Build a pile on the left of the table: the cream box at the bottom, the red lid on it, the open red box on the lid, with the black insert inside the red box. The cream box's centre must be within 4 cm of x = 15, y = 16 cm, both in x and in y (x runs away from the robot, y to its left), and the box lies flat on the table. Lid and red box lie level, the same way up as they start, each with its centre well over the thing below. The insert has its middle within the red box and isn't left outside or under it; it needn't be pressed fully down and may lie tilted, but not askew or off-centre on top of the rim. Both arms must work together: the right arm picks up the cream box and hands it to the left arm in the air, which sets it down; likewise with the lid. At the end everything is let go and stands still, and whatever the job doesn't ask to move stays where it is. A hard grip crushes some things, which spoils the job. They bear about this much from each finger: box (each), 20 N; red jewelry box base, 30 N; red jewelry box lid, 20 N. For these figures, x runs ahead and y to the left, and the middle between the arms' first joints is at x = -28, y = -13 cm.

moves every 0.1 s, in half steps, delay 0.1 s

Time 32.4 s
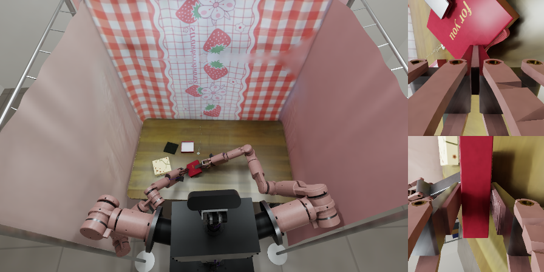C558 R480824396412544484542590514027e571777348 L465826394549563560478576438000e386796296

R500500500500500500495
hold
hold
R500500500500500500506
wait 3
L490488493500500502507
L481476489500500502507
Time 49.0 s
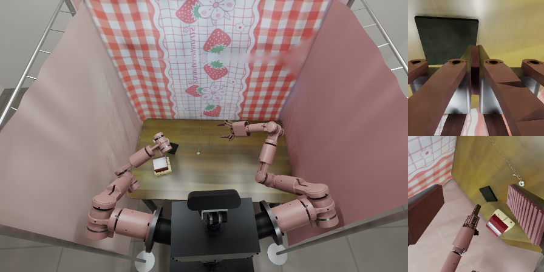C558 R515783438426559532529571436064e567767358 L426818437491592537404482521000e389763363

L486544541496512508500
L493536516
L500522504
L500506498
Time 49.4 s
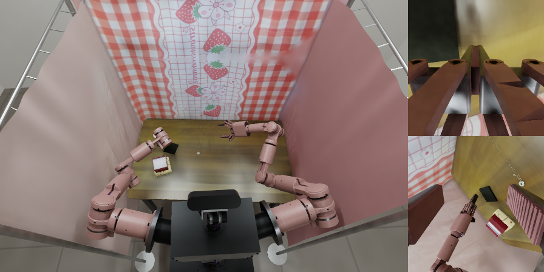C558 R515783438426559532529571436064e567767358 L422826445490593536407478529000e390759366

hold
hold
hold
L500510498
L500518496500502500500
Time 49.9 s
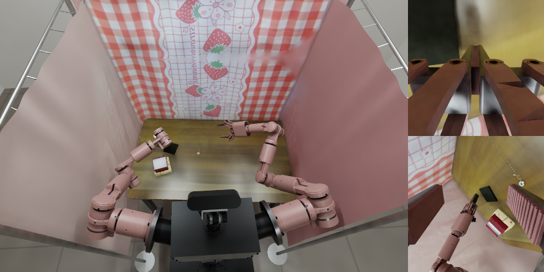C558 R515783438426559532529571436064e567767358 L423827445490593536407478529000e390759366

L509516490
L517512487
L525506483e504500500
L529500480e506500502
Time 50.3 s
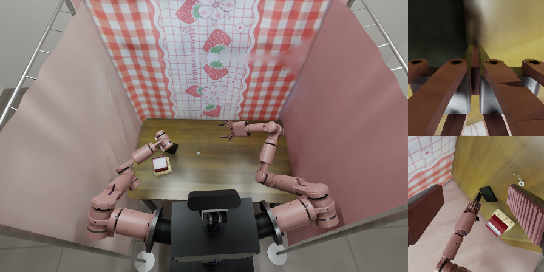C558 R515783438426559532529571436064e567767358 L426830443490593536407479530000e391761365

L529498482
L527500481
L529500480
L529502480
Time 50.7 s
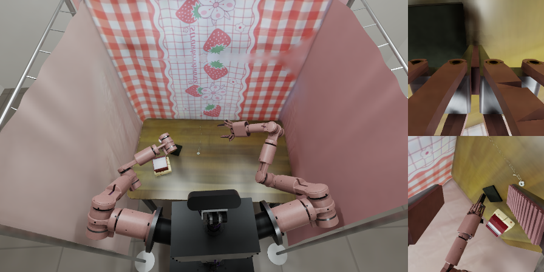C558 R515783438426559532529571436064e567767358 L432830439490593536407478530000e393762365

L531502480
L531500480
L527500481
L525500483
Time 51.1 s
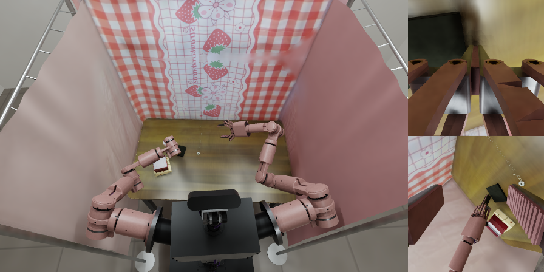C558 R515783438426559532529571436064e567767358 L438830434490593536407478530000e397763364

L512490493
L498480500
L494478504
L494478504
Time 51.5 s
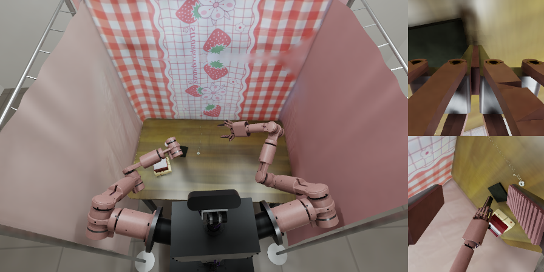C558 R515783438426559532529571436064e567767358 L441828432490593535407479530000e399763364

L500488498496486494513
L508500494493474490513
L519506487489450485540
L527508481485428479534
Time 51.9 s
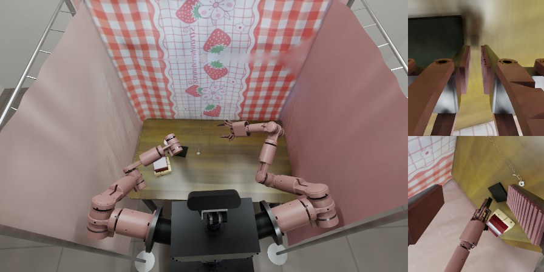C558 R515783438426559532529571436064e567767358 L440826431490595530402485514017e401762365

L535506480484420471540
L537506478484414469532
L535508480484412469529e543494490
L535508482486412467516e529508484
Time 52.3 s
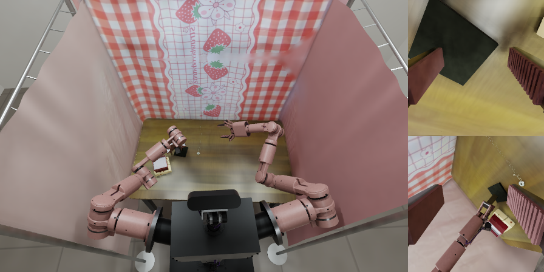C558 R515783438426559532529571436064e567767358 L447828427497599513412503452070e412759364

L533508482490418467507
L527508485492424470500
L521508489493444478500
L514506493495466486500
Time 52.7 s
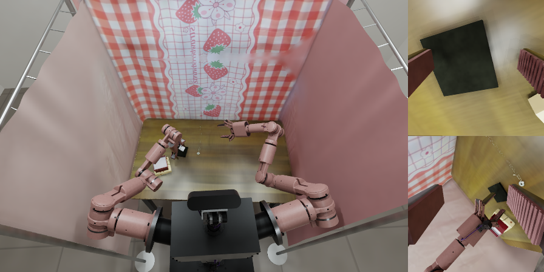C558 R515783438426559532529571436064e567767358 L453829424514599509458514410081e416763360

L506502496498484494500
hold
hold
hold
